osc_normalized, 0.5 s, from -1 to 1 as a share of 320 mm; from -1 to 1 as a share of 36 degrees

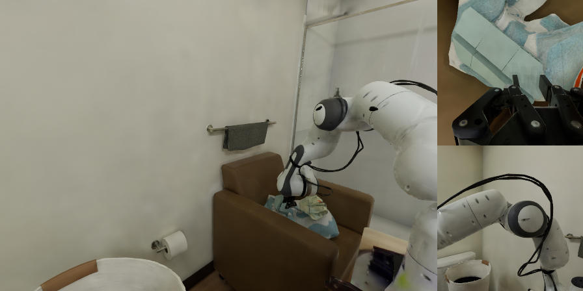R 496 -499 -137, 29 -30 -91, -67 62 -41, 35. Camera 131 530 458, 64 -73 -24, -75 -66 1

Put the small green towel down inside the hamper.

[-0.165, -0.142, 0.188, -0.002, 0.086, 0.038, -0.98]
